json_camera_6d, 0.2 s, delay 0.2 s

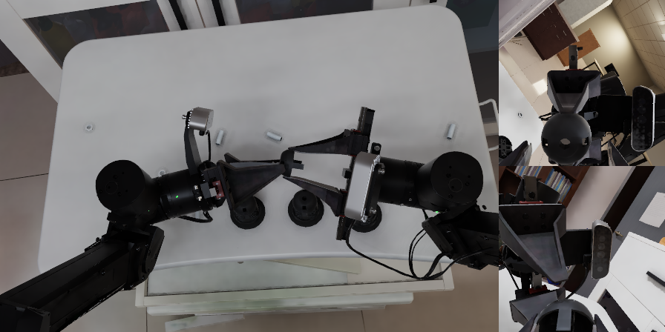R 58 -2 730, -98 -17 2, 17 -98 -12, 35. L 33 3 731, 96 -27 -9, -6 12 -99, 54. Camera 849, -13 -40 -90
{"right": {"position": [0.058, -0.002, 0.730], "rotation": [-0.036, 0.113, -0.993, 0.170, -0.978, -0.117], "gripper": 0.035}, "left": {"position": [0.033, 0.003, 0.731], "rotation": [-0.281, -0.954, -0.102, -0.057, 0.123, -0.991], "gripper": 0.054}}

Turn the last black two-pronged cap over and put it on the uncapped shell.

{"right": {"position": [0.058, -0.002, 0.730], "rotation": [-0.036, 0.112, -0.993, 0.169, -0.979, -0.117], "gripper": 0.000}, "left": {"position": [0.040, 0.000, 0.731], "rotation": [-0.291, -0.951, -0.105, -0.051, 0.126, -0.991], "gripper": 0.055}}
